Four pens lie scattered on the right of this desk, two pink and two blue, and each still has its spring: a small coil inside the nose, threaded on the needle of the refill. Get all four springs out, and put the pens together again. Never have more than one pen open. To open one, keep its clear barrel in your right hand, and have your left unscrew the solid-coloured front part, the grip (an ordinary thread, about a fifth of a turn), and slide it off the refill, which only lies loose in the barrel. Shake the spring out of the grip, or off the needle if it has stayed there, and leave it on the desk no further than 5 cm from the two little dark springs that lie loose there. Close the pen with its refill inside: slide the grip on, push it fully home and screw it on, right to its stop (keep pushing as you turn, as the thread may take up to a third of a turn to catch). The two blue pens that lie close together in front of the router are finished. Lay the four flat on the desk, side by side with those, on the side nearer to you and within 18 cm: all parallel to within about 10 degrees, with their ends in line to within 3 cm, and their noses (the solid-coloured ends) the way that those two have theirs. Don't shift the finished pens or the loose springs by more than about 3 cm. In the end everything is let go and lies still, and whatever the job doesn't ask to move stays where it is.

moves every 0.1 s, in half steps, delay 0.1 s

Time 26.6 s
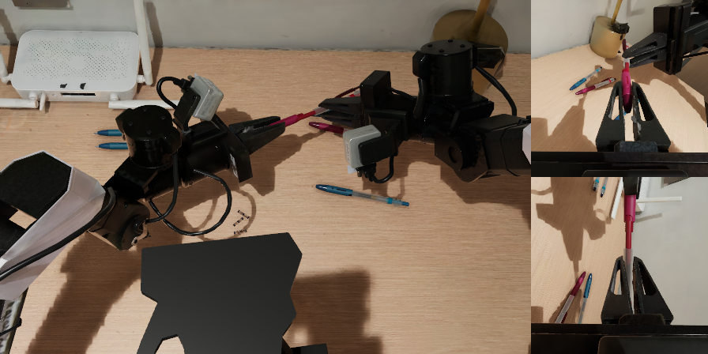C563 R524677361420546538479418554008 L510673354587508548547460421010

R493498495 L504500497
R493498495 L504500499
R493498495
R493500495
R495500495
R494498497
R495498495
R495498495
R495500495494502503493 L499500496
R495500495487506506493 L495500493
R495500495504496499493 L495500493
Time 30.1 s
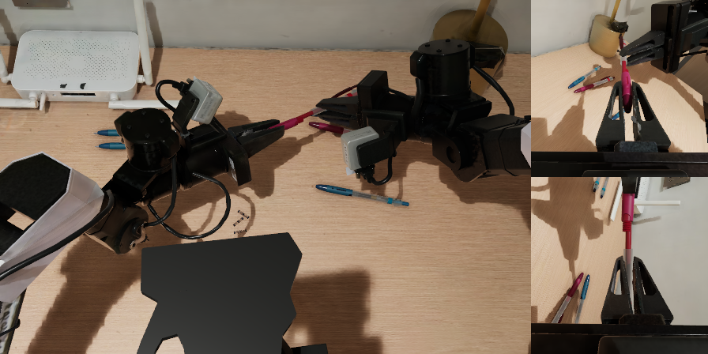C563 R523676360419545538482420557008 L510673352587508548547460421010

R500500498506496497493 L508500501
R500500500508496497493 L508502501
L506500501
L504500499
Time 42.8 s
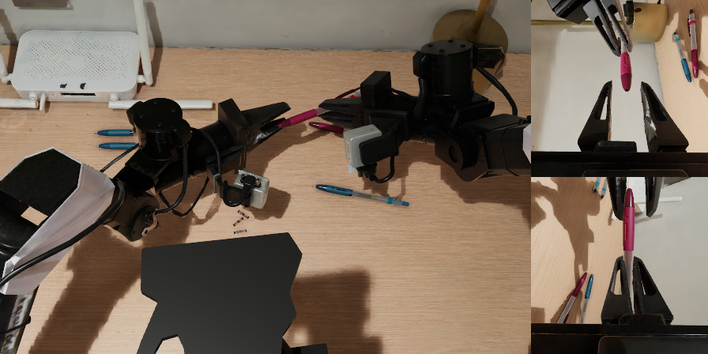C563 R524676360419546538480419555008 L513675357587509549496599490030

R492500497 L514498488
R496500498 L509498491
L478496481
L451494470496500498500
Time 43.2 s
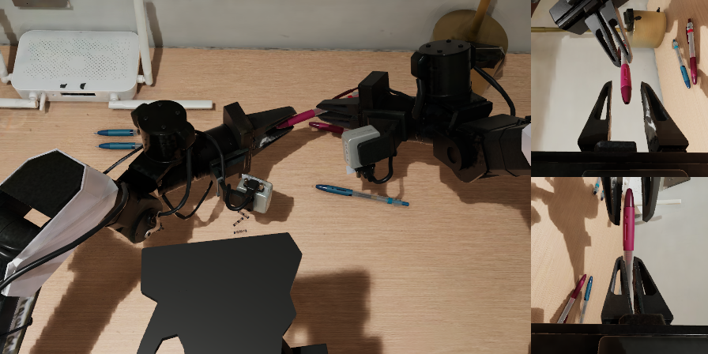C563 R523676360419545537480419555008 L514675354588509546496599490030

L430490467487496494500
L421480472479494487500
L425478474479494487500
R480508499496504498493 L424478476479494487500
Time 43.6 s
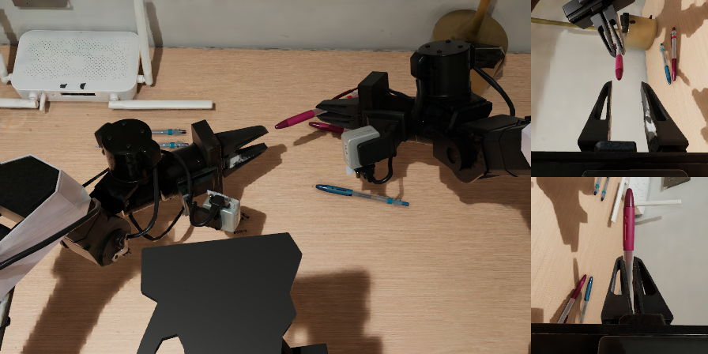C563 R523676360419545537480419555008 L502674347588509546502597476030

R462514499492506497493 L422478476477492487500
R452514496492506497493 L422480478479492487500
R443518501494506497493 L424478478481490488500
R431520501494506497493 L424480478481488488500
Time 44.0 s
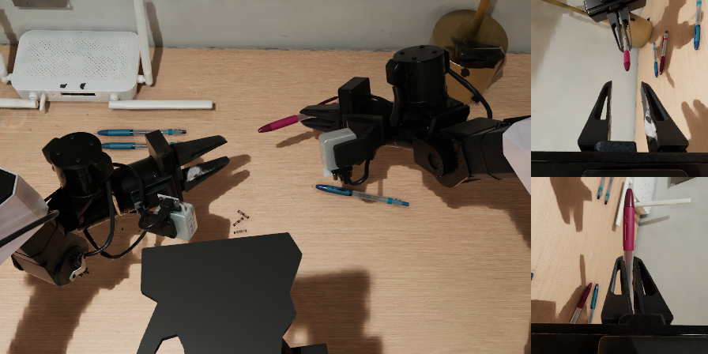C563 R515679359422549539481422560008 L489672342587509548512591461030

R424524498492506497493 L424480476481488488500
R448514497 L447484487489492493500
R450512500496504499493 L449484488489492493500
R441518503494508499493 L444484483483490488500
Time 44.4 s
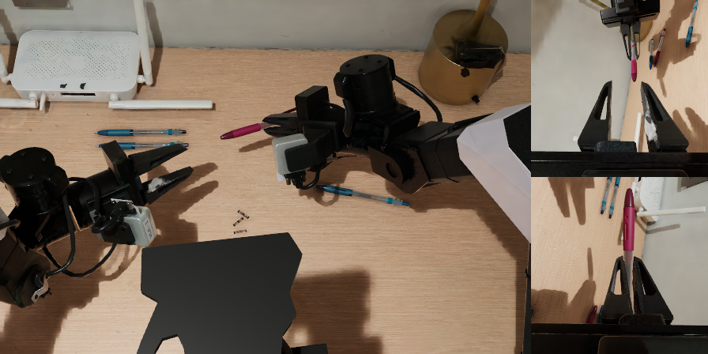C563 R504684359425553540483426565008 L479670337586509550520585451030

R424522498494506497493 L432484477481488488500
R448518497 L451488488489492493500
R450516500496504499493 L453486490489490493500
R443520503492510497493 L449486486483488488500
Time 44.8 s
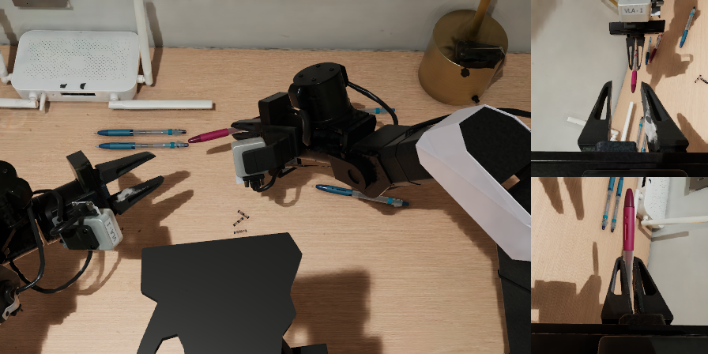C563 R494688359428555541485429568008 L471668334584509554528577443030

R426524499492506497493 L442486481481488488500
R424530494490506497493 L440486482478486485500
R427530501490510497493 L440484482476484485500
R445520501492506497493 L453486488483488490500
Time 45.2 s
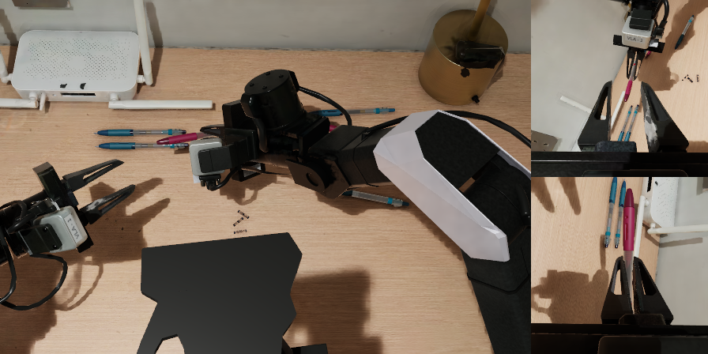C563 R480693359432560542488434574008 L461666330581510558540563434030

R446520499492506497493 L455486488481486488500
R445522503490512497493 L452488484472484482500
R441522501490512497493 L450488482468482482500
R444526497489510495493 L451486486470482482500
